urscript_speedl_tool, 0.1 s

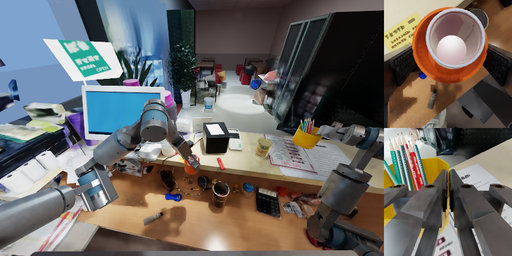R 641 389 517, 58 48 66, 72 7 -69, 2. L -3 484 411, 28 93 25, 66 1 -75, 69. Base. Camera 839, 0 56 83, 100 1 0

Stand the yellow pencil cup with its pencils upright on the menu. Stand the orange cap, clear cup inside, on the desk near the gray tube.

speedl(in_tool([0.007, 0.045, 0.009, 0.00, 0.03, 0.00]), a=5) # right
rq_move(255) # right
speedl(in_tool([0.000, 0.000, 0.000, 0.00, 0.00, 0.00]), a=5) # left
rq_move(107) # left
set_base([0.000, 0.000, 0.00])
